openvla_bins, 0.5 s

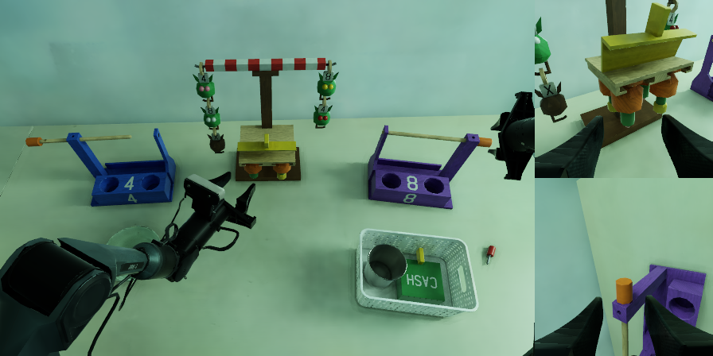R 478 -78 727, 10 -2 99, -12 99 3, 41. L -63 13 762, 50 -61 61, 86 41 -30, 58. Camera 766, -2 -56 -83

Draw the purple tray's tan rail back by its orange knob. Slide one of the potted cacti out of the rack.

129 127 157 126 129 128 108 139 110 144 128 127 127 149
